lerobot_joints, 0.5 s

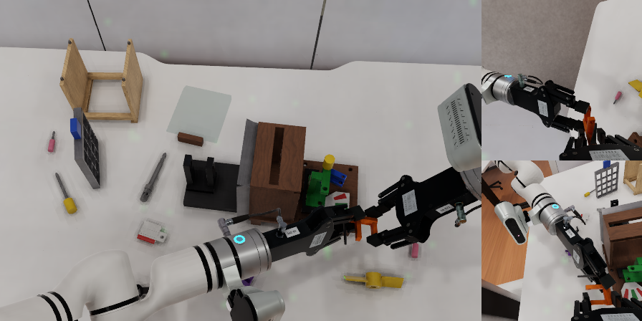R joints 48 83 -122 -51 -70 -80 106, 332 -120 140, -14 61 -78, 97 -6 -22, 37. L joints -29 -109 152 56 -18 33 63, 343 -89 127, 41 -89 -21, -22 13 -97, 23. Camera 94 51 776, 46 2 -89, 4 -100 0
{"right_j1.pos": 48.2, "right_j2.pos": 82.8, "right_j3.pos": -122.2, "right_j4.pos": -50.7, "right_j5.pos": -69.6, "right_j6.pos": -79.5, "right_j7.pos": 106.2, "right_grip.pos": 60, "left_j1.pos": -29.1, "left_j2.pos": -108.6, "left_j3.pos": 151.9, "left_j4.pos": 55.9, "left_j5.pos": -17.6, "left_j6.pos": 33.1, "left_j7.pos": 63.4, "left_grip.pos": 36}

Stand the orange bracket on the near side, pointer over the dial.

{"right_j1.pos": 48.2, "right_j2.pos": 82.8, "right_j3.pos": -122.2, "right_j4.pos": -50.7, "right_j5.pos": -69.6, "right_j6.pos": -79.5, "right_j7.pos": 106.2, "right_grip.pos": 38, "left_j1.pos": -29.5, "left_j2.pos": -109.1, "left_j3.pos": 151.8, "left_j4.pos": 55.4, "left_j5.pos": -17.7, "left_j6.pos": 33.2, "left_j7.pos": 63.3, "left_grip.pos": 31}
